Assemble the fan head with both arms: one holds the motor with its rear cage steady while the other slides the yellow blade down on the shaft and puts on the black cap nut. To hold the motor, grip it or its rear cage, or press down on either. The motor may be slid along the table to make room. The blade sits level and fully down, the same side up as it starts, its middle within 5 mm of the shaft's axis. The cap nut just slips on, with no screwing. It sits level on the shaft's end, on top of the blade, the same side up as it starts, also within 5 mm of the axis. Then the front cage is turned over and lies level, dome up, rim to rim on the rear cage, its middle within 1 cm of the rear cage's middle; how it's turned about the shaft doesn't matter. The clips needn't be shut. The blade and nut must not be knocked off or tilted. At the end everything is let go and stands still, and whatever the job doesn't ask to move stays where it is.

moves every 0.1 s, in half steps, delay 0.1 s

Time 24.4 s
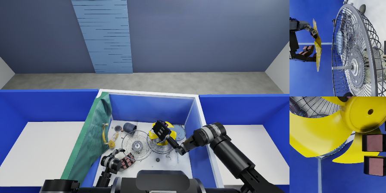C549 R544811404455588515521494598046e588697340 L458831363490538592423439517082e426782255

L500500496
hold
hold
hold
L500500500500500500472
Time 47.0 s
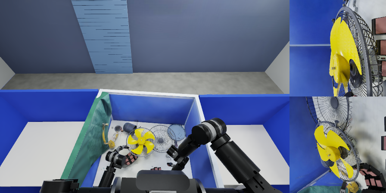C549 R542811331536585538407538503078e577669331 L468831372497538592424439523059e432780264

R500500500500500500469
hold
hold
hold
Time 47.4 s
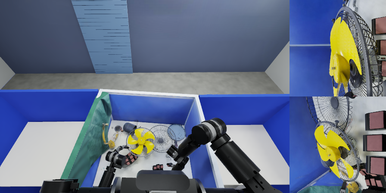C549 R542811331536585538407538503046e577670331 L468831372497538592424439523059e432780264

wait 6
R501502502e500502500
R508512507497506499500e499508503
R517526516493512499500e500518504
R523538522491516500500e499528507
R529548530490520503500e499538507
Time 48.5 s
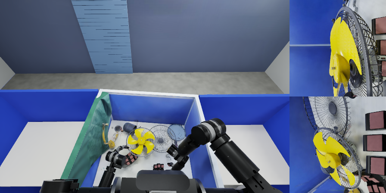C549 R545816335539587530408538509047e577674332 L468831372497538592424439523059e432780264

R535554536488524504500e499546507
R537558541487526505500e499550507
R535560545488524506500e501558506
R531558547487522509500e501562506
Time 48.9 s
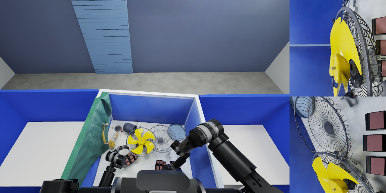C549 R552828343539591513409535523047e577684333 L468831372497538592424439523059e432780264

R526556550488520511500e502566504
R517552545487518514500e503570501
R508544537486512516500e505570497
R500536530486506516500e507570496
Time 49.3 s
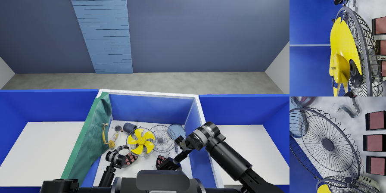C549 R555839353529596498409528532047e578699333 L468831372497538592424439523059e432780264

R489530517483500520500e508570494
R480522501482494521500e509570491
R476516485481490519500e510566488
R471508470480486517500e509562486
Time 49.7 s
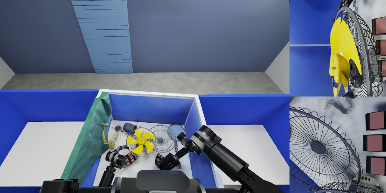C549 R551844353514598484405518526047e580714331 L468831372497538592424439523059e432780264

R472504454477482516500e510558484
R474500441477478516500e510556486
R480496436478476514500e510548486
R486492435479478511500e509542486
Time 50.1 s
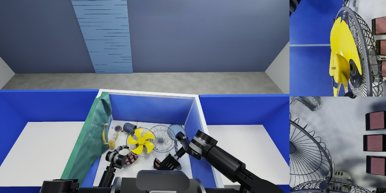C549 R545843341506594467401509508047e582725328 L468831372497538592424439523059e432780264

R492490437480480510500e507534487
R495492446484482508500e506528490
R498496461488488504500e504518491
R500498478494494501500e500508496
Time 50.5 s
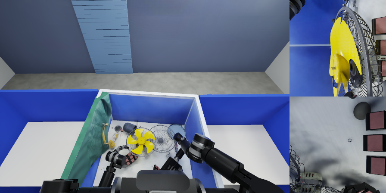C549 R543841329505590456400503494047e583731326 L468831372497538592424439523059e432780264

R500498491e499502498
hold
hold
hold
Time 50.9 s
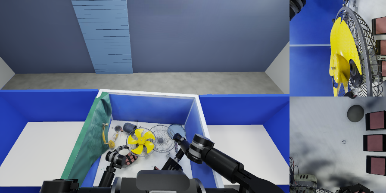C549 R543841328505589456400503493047e583733325 L468831372497538592424439523059e432780264

hold
R476516501505514509500e499510494
R438552507515548519500e493528479
R442580510519570515500e491540469
R478568500511556503500e493532474
R498530492502522499500e498514488
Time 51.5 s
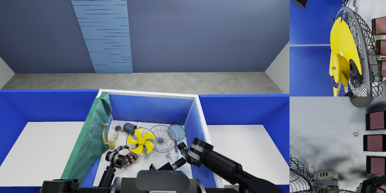C549 R533854331481594471406491532046e582738321 L468831372497538592424439523059e432780264

R500506496
R500500500
R502500499
hold
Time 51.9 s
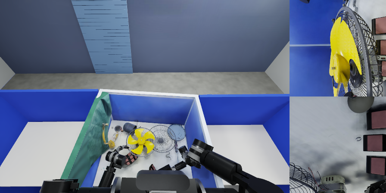C549 R533854330481594471406491534047e581739320 L468831372497538592424439523059e432780264

hold
R500500500500500500495
R500500500500500500495
R500500500500500500495
R500500500500500500495
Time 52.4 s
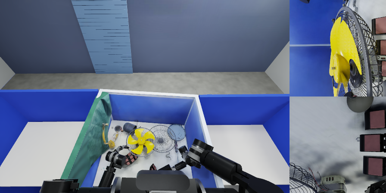C549 R533855330481594471406491534035e581739320 L468831372497538592424439523059e432780264

hold
hold
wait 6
R502494508499502498500e501492506
R507474535497504495500e501468524
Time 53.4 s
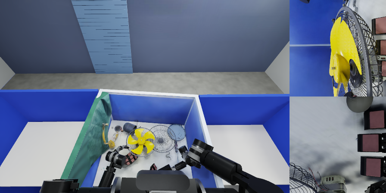C549 R533854331481594470406492534035e582736323 L468831372497538592424439523059e432780264

R507444566494504492500e505436545
R502414591494504492500e509408556
R496388601495504491500e510386558
R487370597495504491500e511372551
